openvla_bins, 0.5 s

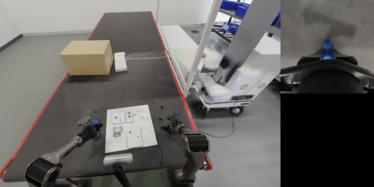R 240 293 971, 4 46 89, -99 -7 8, 13. L -350 266 880, -33 23 92, -81 43 -40, 57. Camera 925, -2 -69 -72

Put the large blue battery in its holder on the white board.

128 128 128 129 129 128 0 131 148 152 128 128 128 170
